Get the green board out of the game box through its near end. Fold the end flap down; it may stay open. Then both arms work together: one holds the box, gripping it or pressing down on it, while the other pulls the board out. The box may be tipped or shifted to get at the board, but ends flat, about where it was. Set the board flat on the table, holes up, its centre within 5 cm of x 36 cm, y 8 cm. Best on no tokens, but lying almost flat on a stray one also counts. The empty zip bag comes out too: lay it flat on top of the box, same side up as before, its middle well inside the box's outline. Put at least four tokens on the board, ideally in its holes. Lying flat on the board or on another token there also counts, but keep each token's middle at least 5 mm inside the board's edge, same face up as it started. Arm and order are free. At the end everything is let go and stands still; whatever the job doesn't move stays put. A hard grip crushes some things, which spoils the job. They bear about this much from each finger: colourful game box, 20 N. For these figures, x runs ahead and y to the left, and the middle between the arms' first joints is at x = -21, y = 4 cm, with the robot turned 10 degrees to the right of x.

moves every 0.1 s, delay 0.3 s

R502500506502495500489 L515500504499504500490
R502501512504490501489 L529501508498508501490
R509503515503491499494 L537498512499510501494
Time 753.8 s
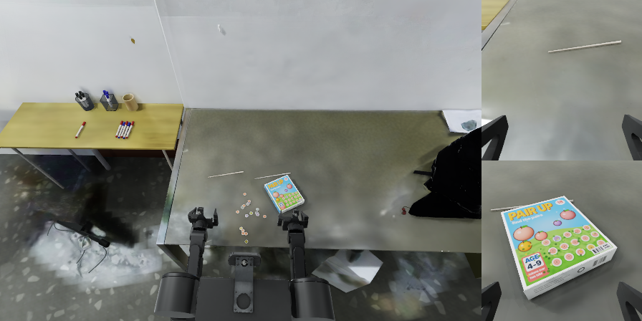C556 R554810382502538592600501498099e563806261 L445809385507535593600499492099e426806266

R512504516503491499489 L539499513499510500490
R507503516504489500489 L539503511498509501490
R510506515503491499494 L539504511497509501494
R510506515502491500490 L540502511497510500489
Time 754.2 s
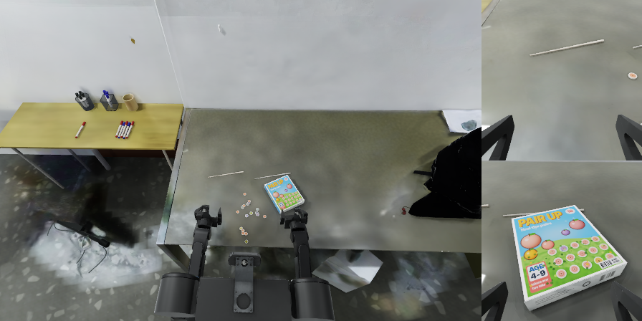C556 R554809385492533594600502508088e568805263 L453808387514536592599500484089e427807269

R507506515502489500489 L540501512498510500489
R509505515503490499493 L538502511498510500494
R508506513503491500489 L540503511497510500490
R505508511502490500489 L540503511497510501490
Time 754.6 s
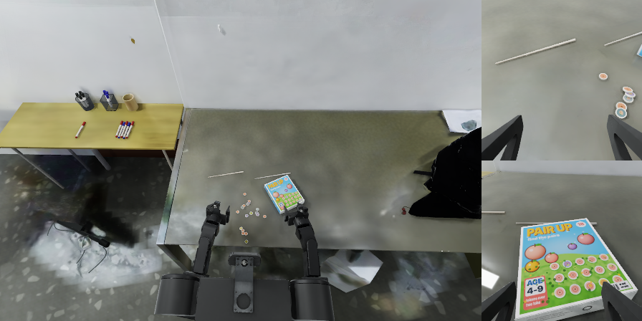C556 R556809391475525593597503526069e578802269 L468808391526540588596502470069e429807277

R504509510502490500494 L540502511498510500494
R507512509501494499500 L540502510498510500490
R506517508 L539503510497510500490
R502519505 L540502510497510500494e505494529
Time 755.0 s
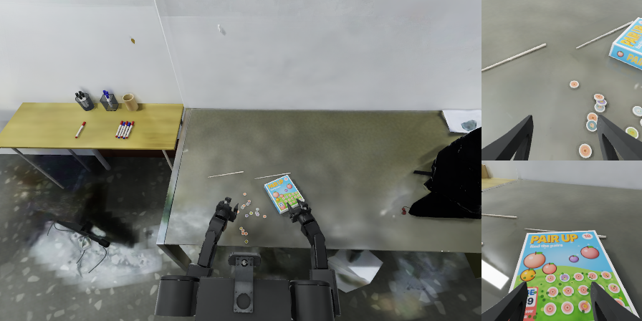C556 R557809396461518590592501539053e585798276 L482808394537542583591503458055e432807286

R501516503 L540501511497510500490e505493531
R500511501 L540503510497510502489
R499509500 L536504510497509501494
R499509500 L541503509497510501490
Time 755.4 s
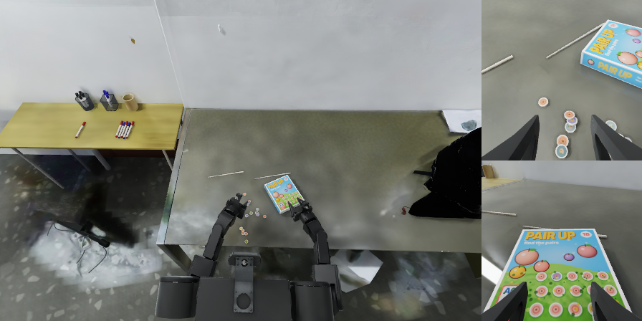C556 R559813398458517589591501542053e588796279 L494808397547544577585502447044e435805294

R498509500 L541503510497510501490
R498509500 L539502510497510501494e507486533
R498506501 L539503509497510501489e506484534
R498504501 L538505509498510503489
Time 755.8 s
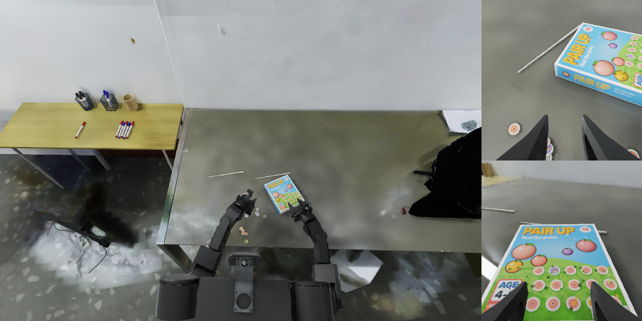C556 R560816398459518589591501542053e588796280 L510808401556548568576503436025e439802306

R497502501 L534506510497509501495
R497502500 L540506508496510501490
R497502500 L537507508496510502490
R498502500 L532508507497509501500e509477532
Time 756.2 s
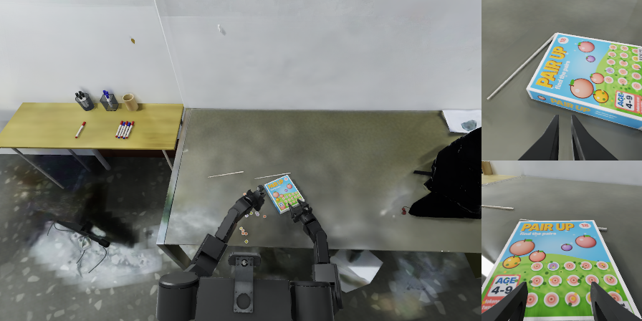C556 R560817399459518589591501542053e588796280 L524807404564550559567502426010e443796318

L519507505498505501500e502483523
L507517502499502504500
L500521502
L501523500
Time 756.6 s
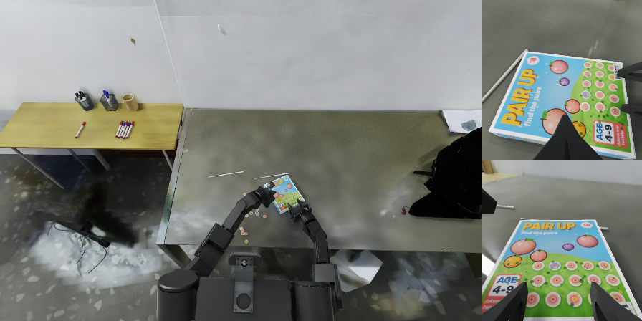C556 R559818399458518589591500542053e588796280 L538807406572550548556500417000e448790328

L502520499
L501513499e497495507
L502510499e496494507
L501509500
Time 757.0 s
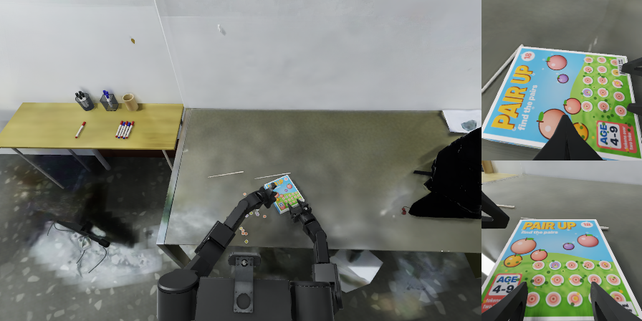C556 R559818399458519589590500543053e588796280 L539812407571551548556500417000e449788330

L494511504
L494514502
L495513501
L496512501e495495506
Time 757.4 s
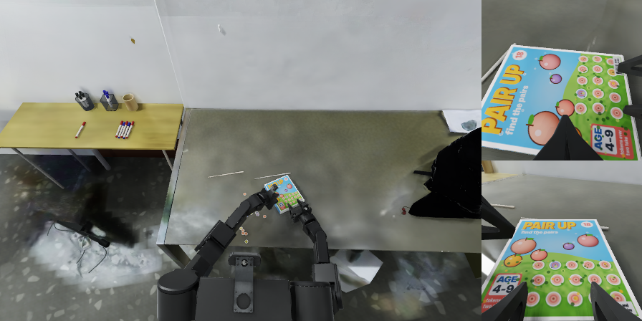C556 R559818399458519589590500543053e588796280 L541814406572551547555499417000e449787332

L496510501e495495506
L495507502
L495503503
L496503503
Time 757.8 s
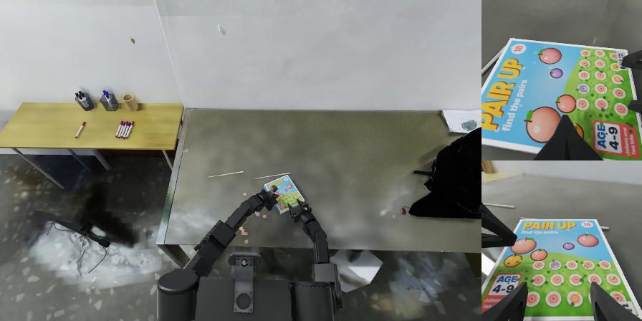C556 R559818399458519589590500543053e588796280 L541817406572551547555499417000e448787332

L496503503
L497503502
L498502501
hold
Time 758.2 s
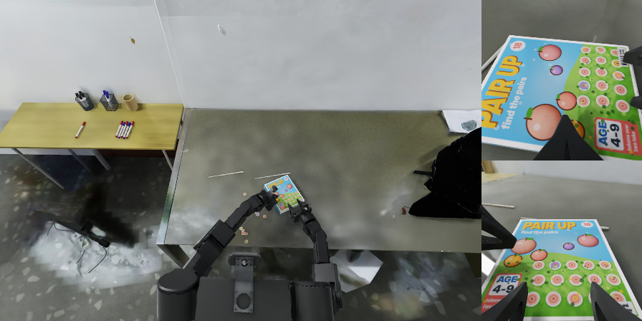C556 R559818399458519589590500543053e588796280 L540818406571552547555500417000e448786333

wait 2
R500503498 L499503499
R499506496 L498505498
R499509493 L497508497
R500510491 L497510496
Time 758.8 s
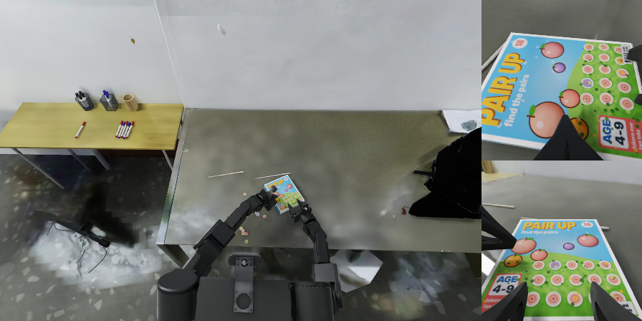C556 R559818399458518589590500543053e588796280 L540818406571553547555500417000e447786333

R500511491 L497511494
R499514489 L497511493
R500513489 L498510493e494500500
R501513488 L500508494e495499502
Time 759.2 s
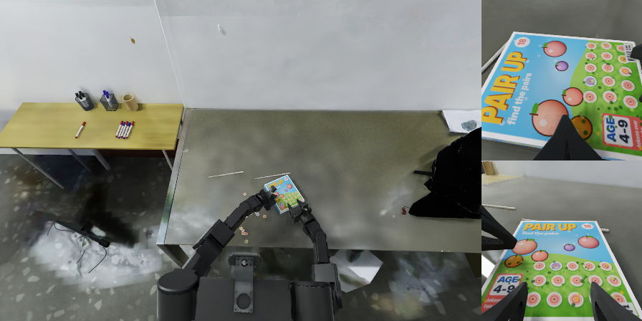C556 R559818398458517589590499543053e588796280 L539819407571552548556501417000e447786333

R502511488497500499500 L501504495
R504509488495500498500 L501503496
R503508488495500499500 L501503496
R504509486492500498500 L501503496
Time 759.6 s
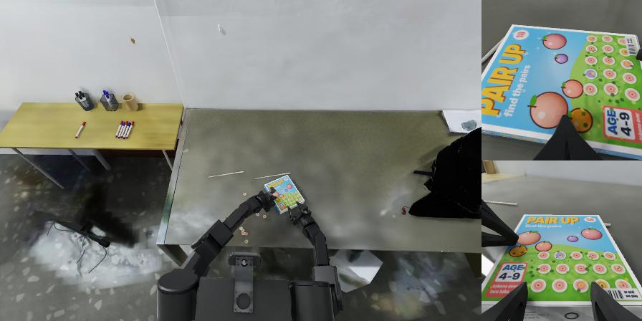C556 R559820396458517589590499543053e588797278 L538821406571552548556500417000e445786333

R505510485489500495500 L501502497
R505509485490500495500 L500502497
R503509487494500498500 L500502497e497498503
R503508489 L500502498e497498503
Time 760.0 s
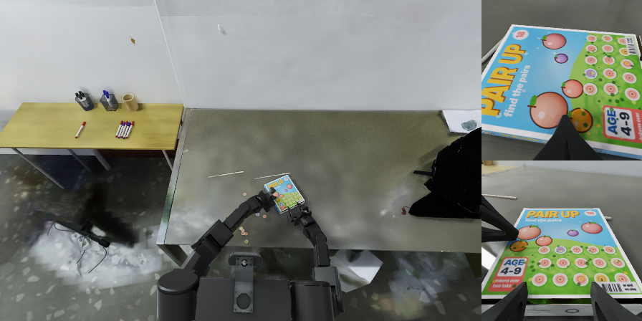C556 R559821395459524588590500543054e589797277 L538821406571552548556500417000e445785334

R503508491 L499502499
R503508492
R503507492
R503507492
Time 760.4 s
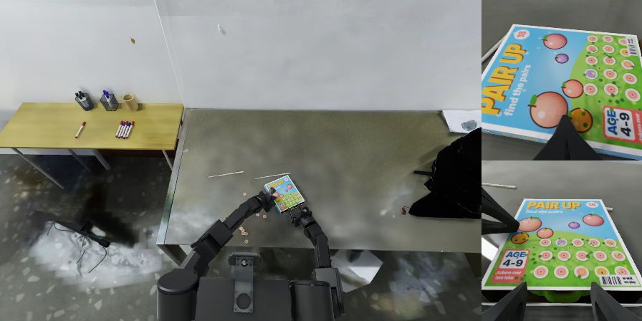C556 R560821393459530586590500543054e589796276 L538821406571552548556501417000e445785334

R502507493
R500505496
R500504498
R499504498
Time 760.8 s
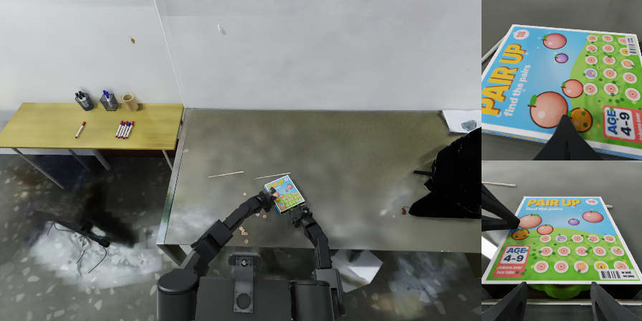C556 R560822392459530586590500543054e590796275 L538821406571552548556501417000e445785334

R499504498
R499503499
R499503499
R499503499
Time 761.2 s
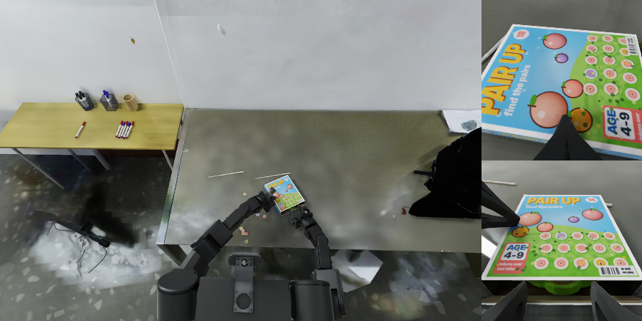C556 R561822391459531586590500543054e590796274 L538821406571552548556501417000e445785334

R499503499
R499503499
R499503499
R499503499
R500504499493500496500
R501505498487500493500
R500503500486500493500
R499491506489499493500
R500485509493499494500
R501487508495499495500
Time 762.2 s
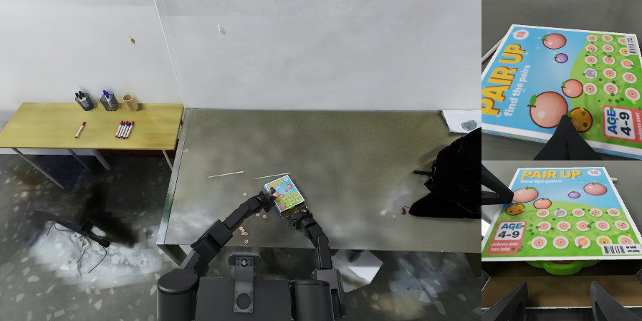C556 R562826389462544581591501542054e590796274 L538821406571552548556501417000e445785334

R501489506502500499500
R501491505508500502500 Le497496504
R503497503508500502500 Le497495505
R504503498506500502500
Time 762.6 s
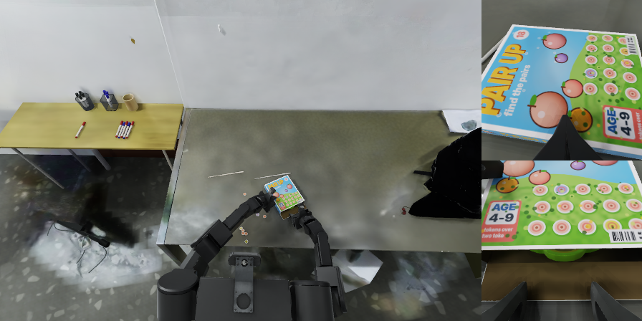C556 R562829388465561571591502542054e591795277 L538821406571552548556501417000e444785334

R505502500503501501500
R505499505
R503493511
R502493511
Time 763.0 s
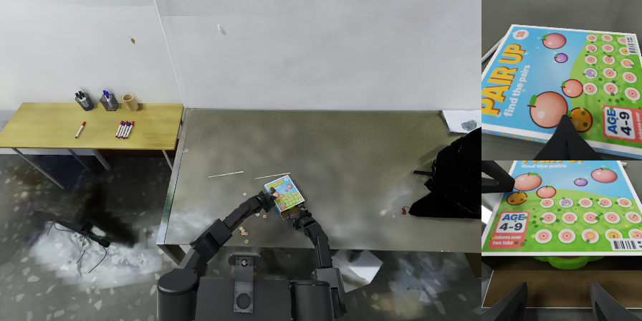C556 R561828388463553576590501543054e591795276 L538821406571552548556501417000e444784336

R501494512
R499494514
R499493513
R499493510
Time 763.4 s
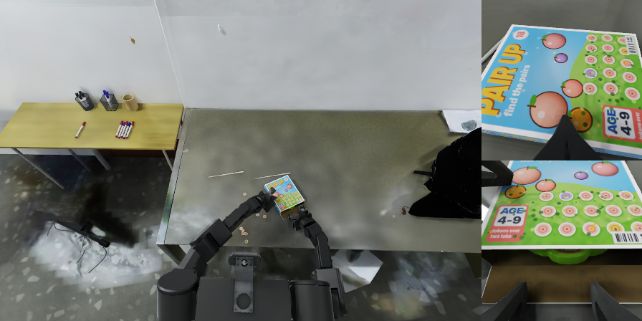C556 R561829388463554576590501543054e591795276 L538821406571552548556501417000e444784336

R498493508 Le498496504
R497493508 Le498496504
R497493508
R497494506
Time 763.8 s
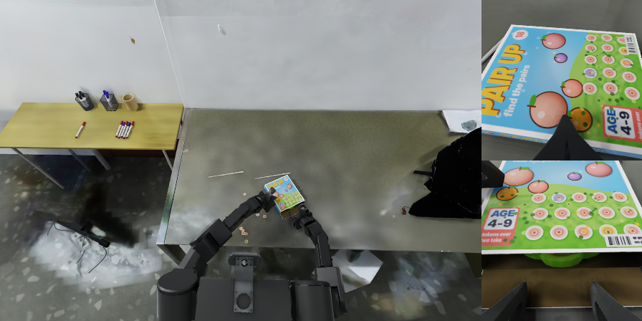C556 R562829389464554576591501542054e591795277 L538821406571552548556501417000e444784336

R497496504
R498498502
R499498501
hold
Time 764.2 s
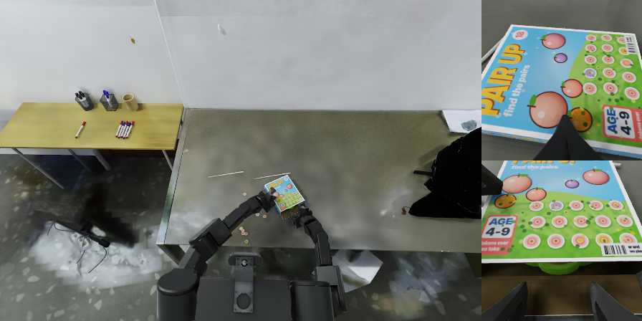C556 R562828391464553577591500542054e591795278 L538821406571552548556500417000e443783337

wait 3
R498500504 L501501499499500500505
R497501509500499500500
R496501511
R497502509
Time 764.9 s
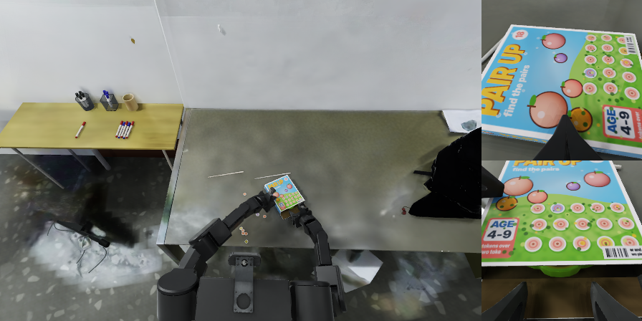C556 R562828391464553577591500542054e591795278 L538821406571552548556500417000e443783337

R497503505
R496504504
R498503503
R499501502
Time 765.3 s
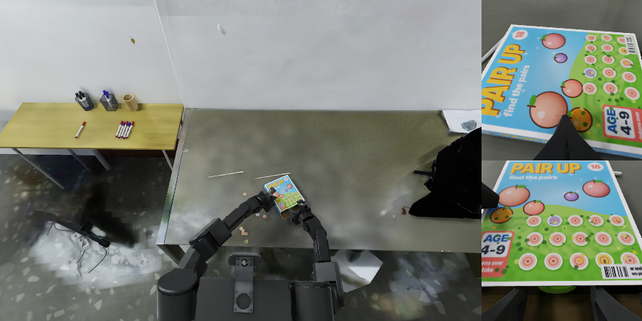C556 R561827395464553577590500543054e590795282 L538821406571552548556500417000e443783337

R499501501500500500495
R499500501500500500495
R499500501500500500490
R500500501500500500490
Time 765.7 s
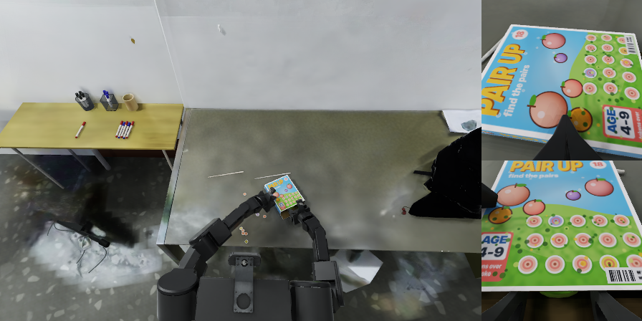C556 R560828396464553577590500543053e589795283 L538821406571552548556500417000e443783337

R500500501500500500490
R501500501500500500490
R500500500500500500490
R500499500500500500490
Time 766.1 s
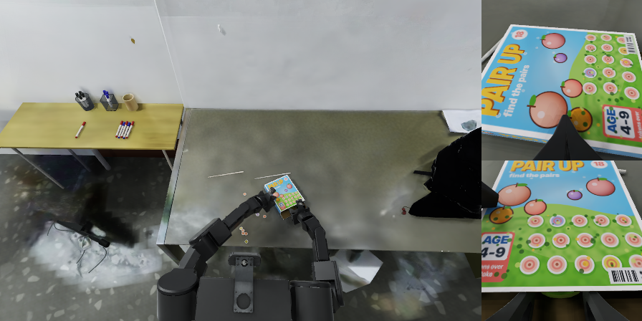C556 R560828396464553576590500543039e589795283 L538821406571552548556500417000e443783337

R500499500500500500495
R500500500501500500495
R503499496501500500495
R505499492500500500505
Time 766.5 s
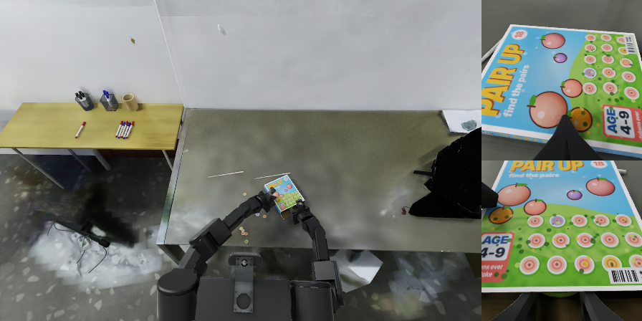C556 R560828396464553576590500543035e589795283 L538821406571552548556500417000e443783337

R508499486
R510498482 Le498496504
R514499475 Le498496504
R516499471
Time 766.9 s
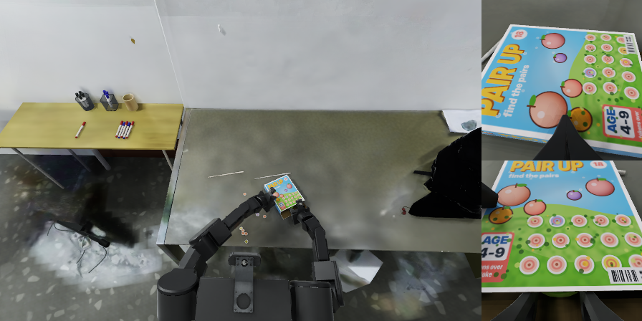C556 R560828396464553577590500543035e589795283 L538821406571552548556500417000e443783337

R517499470
R517498470
R516498470500501499500
R516497470500503499500
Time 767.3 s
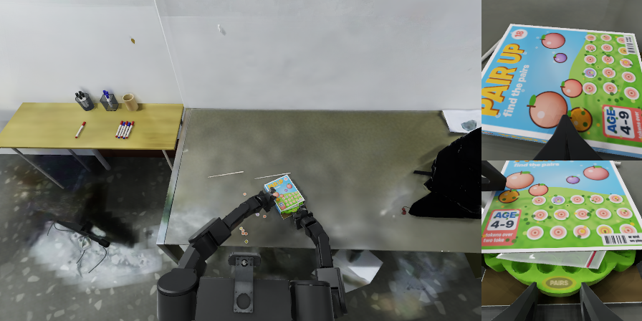C556 R563828389463552577591501542035e591795276 L538821406571552548556500417000e443781338

R514497469500505499500
R513496471501505499500
R508495480
R506495484501502499500
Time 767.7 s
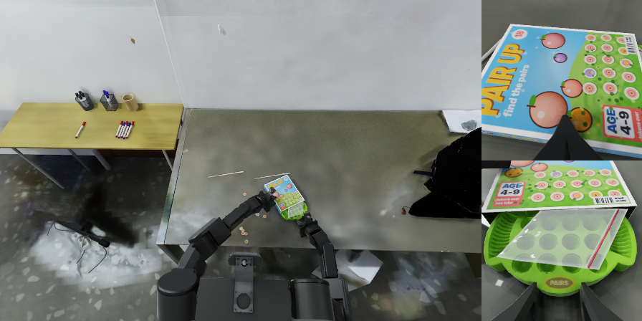C556 R568829378466553578592501539035e593794264 L538821406571552548556500417000e443781338

R507496485500504499500
R506497482500504500500
R503497485 Le498496504
R500496490501501500500 Le497496504
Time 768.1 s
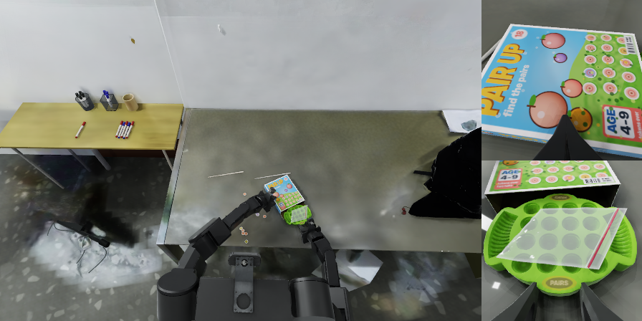C556 R571829371471553580594501534035e593793256 L538821406571552548556500417000e443781338

R500495492501502500500 L500501498
R500496491 L500501498
R500498488501502500500 L500501498
R502498488 L501501498
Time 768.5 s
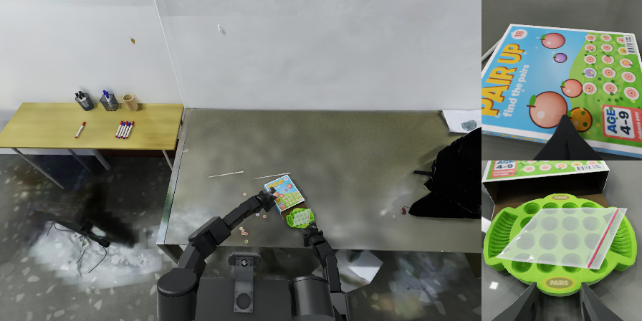C556 R573829367474554580595501531035e593792252 L538821406571552548556500417000e442780339

R500497490501501500500 L500501498
R500496494 L501501498
R499496496 L500501498
R499497496 L501501498
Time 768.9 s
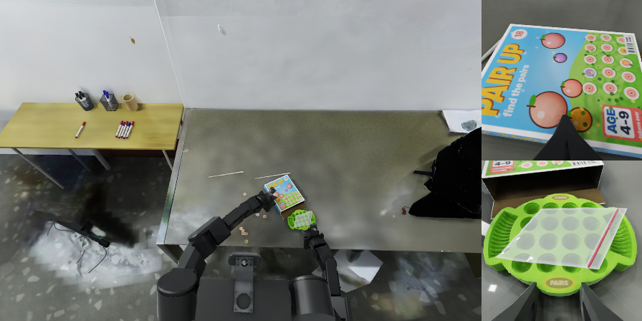C556 R574829364477553581596501527035e591792248 L538821406571552548556500417000e442780339

R499497496 L500501498
R499498497
L501501498
L501501498
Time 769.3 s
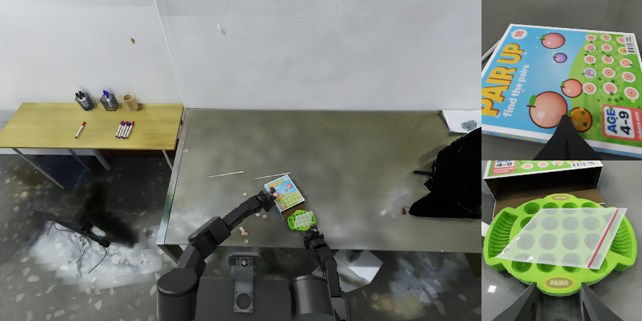C556 R574829363477553582596501527035e591792247 L538821406571552548556500417000e442780339

L500501498
L500501498
L501501498
L500501498
